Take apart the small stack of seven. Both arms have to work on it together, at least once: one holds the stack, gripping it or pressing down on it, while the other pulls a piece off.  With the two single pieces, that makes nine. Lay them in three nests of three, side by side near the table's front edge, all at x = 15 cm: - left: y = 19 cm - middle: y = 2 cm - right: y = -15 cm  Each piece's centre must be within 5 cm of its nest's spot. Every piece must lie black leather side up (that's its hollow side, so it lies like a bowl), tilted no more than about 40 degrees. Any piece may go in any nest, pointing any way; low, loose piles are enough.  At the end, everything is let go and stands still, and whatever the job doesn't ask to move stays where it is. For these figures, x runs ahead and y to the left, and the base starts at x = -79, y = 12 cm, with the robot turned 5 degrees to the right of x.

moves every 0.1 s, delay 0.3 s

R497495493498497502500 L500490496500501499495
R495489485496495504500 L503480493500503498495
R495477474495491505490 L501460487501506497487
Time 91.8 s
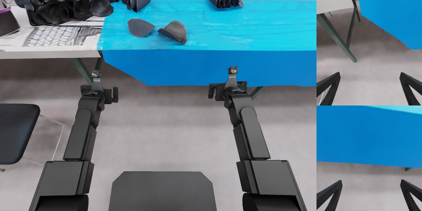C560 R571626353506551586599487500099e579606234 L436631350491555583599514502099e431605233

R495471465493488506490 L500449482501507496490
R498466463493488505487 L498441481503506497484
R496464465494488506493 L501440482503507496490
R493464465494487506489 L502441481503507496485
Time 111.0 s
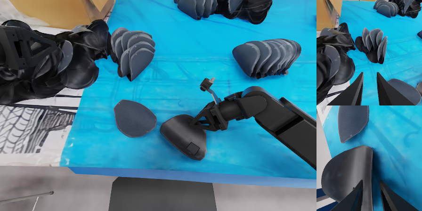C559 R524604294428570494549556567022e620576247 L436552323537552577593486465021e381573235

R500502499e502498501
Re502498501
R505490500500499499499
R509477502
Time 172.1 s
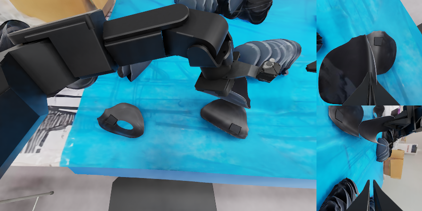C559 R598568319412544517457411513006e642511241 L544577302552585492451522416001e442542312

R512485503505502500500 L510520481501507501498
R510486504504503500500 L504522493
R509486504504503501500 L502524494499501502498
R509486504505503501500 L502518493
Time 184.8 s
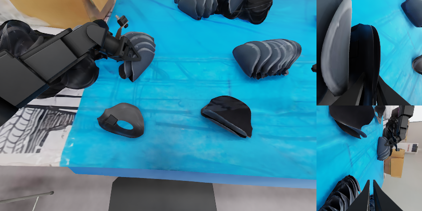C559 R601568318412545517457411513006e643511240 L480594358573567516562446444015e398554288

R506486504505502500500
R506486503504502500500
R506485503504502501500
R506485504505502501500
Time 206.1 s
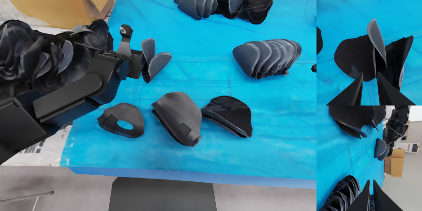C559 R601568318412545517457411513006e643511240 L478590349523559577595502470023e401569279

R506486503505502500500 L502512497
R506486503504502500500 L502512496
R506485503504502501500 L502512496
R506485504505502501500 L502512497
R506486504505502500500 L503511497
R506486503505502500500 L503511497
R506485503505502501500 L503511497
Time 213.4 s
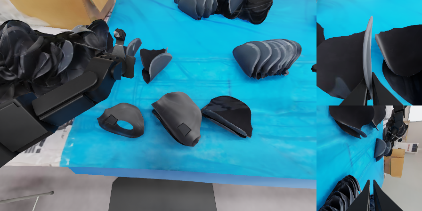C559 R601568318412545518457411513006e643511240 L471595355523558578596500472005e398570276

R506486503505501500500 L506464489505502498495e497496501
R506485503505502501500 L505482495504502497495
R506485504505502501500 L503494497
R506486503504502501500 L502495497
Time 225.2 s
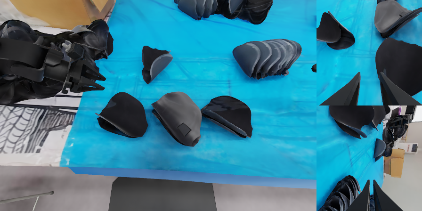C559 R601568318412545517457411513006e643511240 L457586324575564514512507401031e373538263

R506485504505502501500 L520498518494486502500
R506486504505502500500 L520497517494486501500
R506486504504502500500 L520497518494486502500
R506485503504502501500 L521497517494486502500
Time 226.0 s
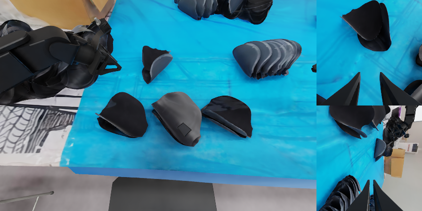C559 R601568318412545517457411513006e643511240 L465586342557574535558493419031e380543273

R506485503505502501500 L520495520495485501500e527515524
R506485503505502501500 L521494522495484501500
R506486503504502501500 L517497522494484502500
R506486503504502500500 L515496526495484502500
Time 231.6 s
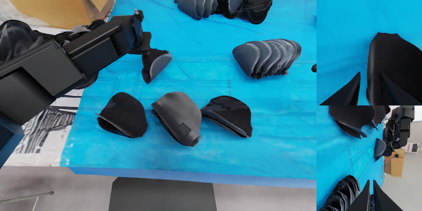C559 R601568318412545517457411513006e643511240 L484599372522587544597486479031e417555300

R506486503505502500500 L500500500500500499468
R506486503504502500500 L500500499499500499481
R506485503504502501500 L497504498
R506485504505502501500 L497505498
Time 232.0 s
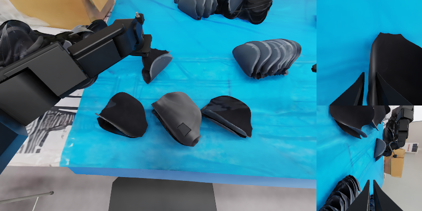C559 R601568318412545517457411513006e643511240 L485601373523587544597486479011e419556300

R506485504505502500500 L497505498
R506486503505502500500 L497505498
R506485504505502501500 L492498500
R506485504505502501500 L487490502
R506485503505502501500 L483480504
R506486503504502501500 L478472505
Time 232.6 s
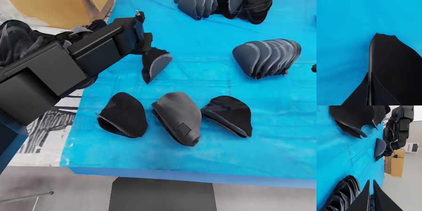C559 R601568318412545517457411513006e643511240 L485600374524587544596485478002e419556300

R506486503504502500500 L478462504
R506486504505502500500 L485454500504500499498
R505485504505502501500 L489449496504501498498e481484496
R506485503505502501500 L488449493503502498498
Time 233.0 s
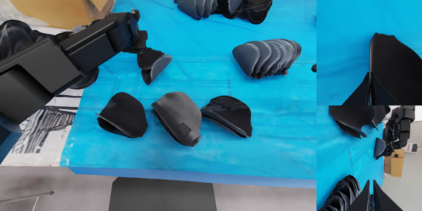C559 R601568318412545518457411513006e643511240 L479598373521589540597486480002e415553300

R506485503505501501500 L492463498504501498498
R506486503504502500500 L497476502505501499498
R506486504504502500500 L502487501503501499498
R506485504505502501500 L503488500
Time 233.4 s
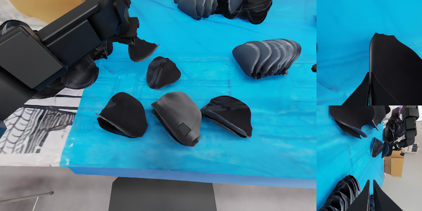C559 R601568318412545517457411513006e643511240 L474585370522589539597485480002e409549299

R506485504505502501500 L502489501
R506486504505502501500 L502489501
R506486504505502500500 L502489501
R506486504504502500500 L502489501
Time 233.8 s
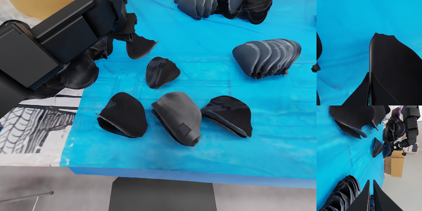C559 R601568318412545517457411513006e643511240 L473583371522589541597485480002e408548298

R506485504504502501500 L502489501
R506485504505502501500 L501489501
R506486504505502500500 L500492501
R506486504505502500500 L499495501
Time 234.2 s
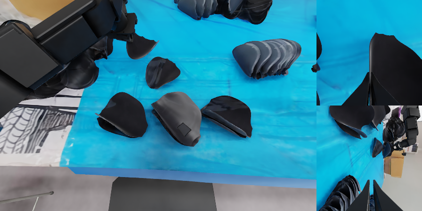C559 R601568318412545517457411513006e643511240 L474583370522589541597485479002e408548298

R506485504505502501500 L498497501
R506485504504502501500 L498497501
R506486504504502501500 L498497501
R506486504505502500500 L498497501
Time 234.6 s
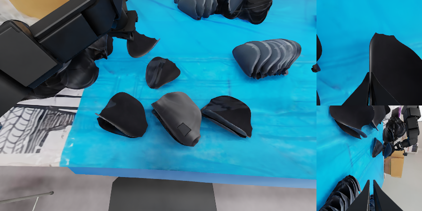C559 R601568318412545517457411513006e643511240 L474581370523588542597485478002e408547299

R506486504505502500500 L498498501
R506485504505502501500 L499498500
R506485504505502501500
R506486504504502500500
R506486504504502500500
R506485504505502501500 L500499498500502500498
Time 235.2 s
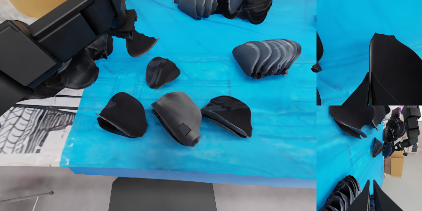C559 R601568318412545517457411513006e643511240 L474581371523588542597485479002e408547299

R505485504505502501500 L499498495500504499498
R506486504505502500500 L498496488499510499498
R506486504505502501500 L498495481498514498498
R506485504505502501500 L497495478498516498498
R506486503504502500500 L498496475498518498498e479490488
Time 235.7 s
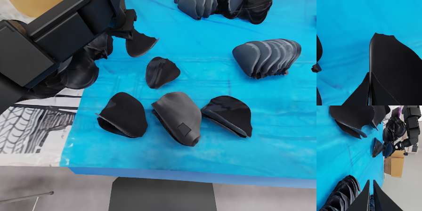C559 R601568318412545517457411513006e643511240 L474580369526588541595484474002e406546298

R506486503504502500500 L498500474498518498498e480489488
R506485504505502501500 L496500476499518500498
R506485504505502501500 L498500476499519499498
R506486504504502500500 L500501475498519499498
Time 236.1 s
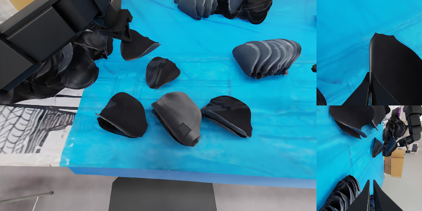C559 R601568318412545517457411513006e643511240 L474576360539587530585479452002e399544293

R506486504504502500500 L497502476497518499498
R505485504505502501500 L497503476497518499498e490489494
R505485504505502501500 L497504477497517499498e491487495
R506485504505502501500 L493504478498517500498
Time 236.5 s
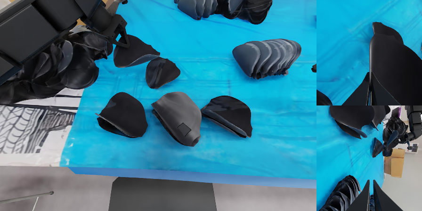C559 R601568318412545517457411514006e643511240 L474574349548586514565476427002e392540289

R506485504505502501500 L496503478498517499498
R506485504505502500500 L496505479497516500498
R506486504505502500500 L495506479496517499498e497486501
R505485504505502501500 L494506480497517499498e498482502
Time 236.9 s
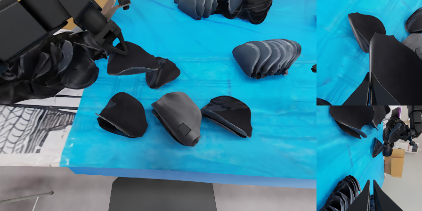C559 R601568318412545517457411513006e643511240 L474573339553585501544473414002e389537287

R506485503504502501500 L490505483498515502498
R506485503504502501500 L494504481497516500498
R506486504505502500500 L496505480497517499498
R506486504505502500500 L497505481496516499498e504484507
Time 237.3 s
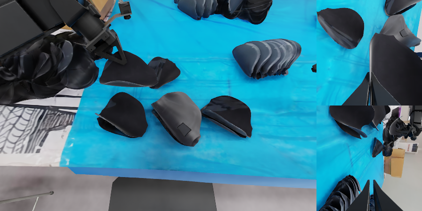C559 R601568318412545517457411513006e643511240 L473573329553583484518470406002e389533288

R506485503505502501500 L497507481497516499498e505480509
R505485503505502501500 L495508482498516501498
R506485504505502501500 L497518485497512500498
R506486504504502501500 L498527489498509501498
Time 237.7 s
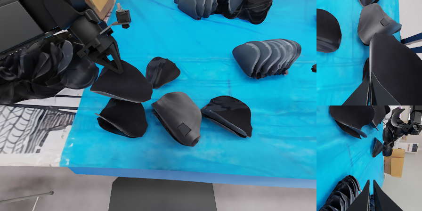C559 R601568318412545517457411513006e643511240 L472572319549581468491468406002e389530289

R506486503504502500500 L500533494497505501498e510502509
R506486504505502500500 L500536495496502501498e509502509
R506485504505502501500 L496531500497500504498
R506485503504502501500 L500516505
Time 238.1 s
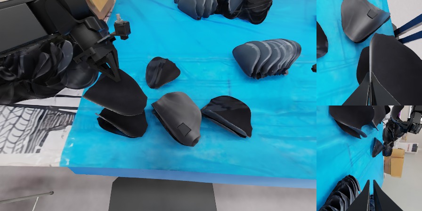C559 R601568318412545517457411513006e643511240 L471576314545580460475469409002e391528290

R506486503505502500500 L501517502
R506486504505502500500 L501518500e505504504
R506485503504502501500 L501518499e505504504
R506485503504502501500 L499518499
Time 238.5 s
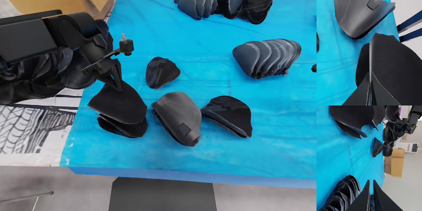C559 R601568318412545517457411513006e643511240 L470584313542581458474467409002e392528292

R506485504505502501500 L500515500
R506485504505502500500 L500512500
R506486504505502500500 L500515498
R506485504505502501500 L500517498
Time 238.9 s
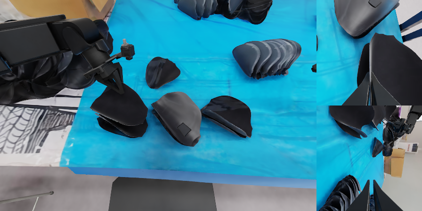C559 R601568318412545518457411513006e643511240 L471587313543580459474467409002e393529293

R506486503504502501500 L501514498
R506486503504502501500 L502510499
R506486504505502500500 L502508500
R506485504505502500500 L501508500
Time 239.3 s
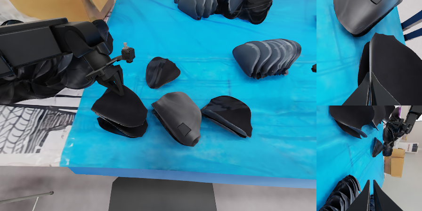C559 R601568318412545518457411513006e643511240 L470590313542581458474467409002e393530293

R506485503505502501500 L501508500
R506485503505502501500 L501508499
R506486503504502501500 L501508499
R506486503504502500500 L501508499
R506486504505502500500 L501508499
R506485504505502501500 L501508499
R506485503504502501500 L501508499
R506486503505502501500 L501506499
R506485504505502500500 L500503500
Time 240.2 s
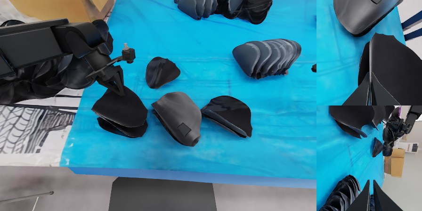C559 R601568318412545518457411513006e643511240 L471590313542580458474466409002e394531293

R506486503504502500500 L500502500
R506485504504502501500
R506485504505502501500
R506486504505502500500 L500502499
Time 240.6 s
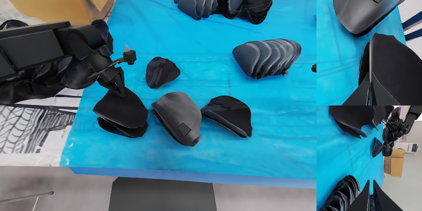C559 R601568318412545518457411513006e643511240 L471591313542580458475465410002e394532293

R506486504505502500500 L499502499
R506485503505502501500
R505485503504502501500
R506486503504502501500
R506485504505502500500 L500501500500500500514
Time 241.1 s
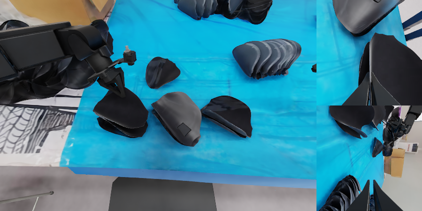C559 R601568318412545517457411513006e643511240 L471592313542580457475465410002e394532293

R506485504505502500500 L500502500500500500510
R505485503505501501500 L500502500500500500508
R506485503505502501500
R506486504505502501500 L497493503
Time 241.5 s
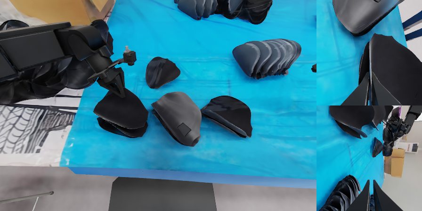C559 R601568318412545517457411513006e643511240 L471592313542580457475465410007e394532293

R506486503504502500500 L494487506
R506486504504502500500 L489479512
R506485504505502501500 L485471517
R506485504505502501500 L487473517503498501527
